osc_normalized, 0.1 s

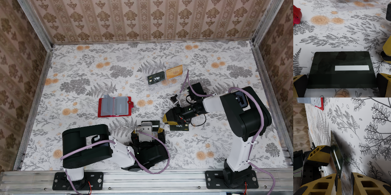R 249 -62 30, -15 87 -47, 7 -46 -89, 17. L 204 15 21, 89 -13 -43, -6 -98 17, 85. Camera -162 -1 947, 50 3 -86, 0 -100 -3

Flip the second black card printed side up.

[0.000, 0.000, 0.000, 0.000, 0.000, 0.000, 0.64, 0.000, 0.000, 0.000, 0.000, 0.000, 0.000, -0.77]
